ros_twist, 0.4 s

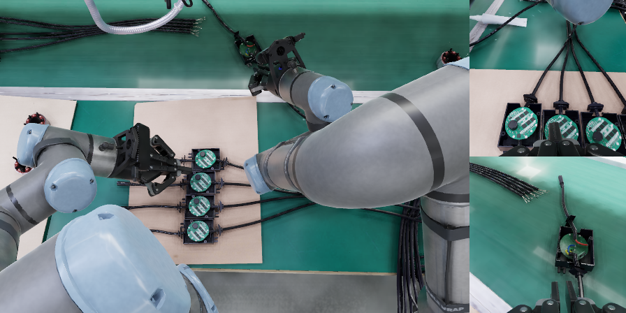R 635 -32 36, 60 41 -68, 57 -82 2, 11. L 369 125 75, 7 -76 -64, -100 -9 0, 0. Camera 78 -7 973, 34 3 -94, 2 -100 -2

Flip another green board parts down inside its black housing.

right_twist: {linear: {x: -0.213, y: 0.058, z: 0.020}, angular: {x: -0.35, y: 0.20, z: 1.08}}
right_gripper: {position: 0.036}
left_twist: {linear: {x: 0.000, y: 0.000, z: 0.000}, angular: {x: 0.00, y: 0.00, z: 0.00}}
left_gripper: {position: 0.000}
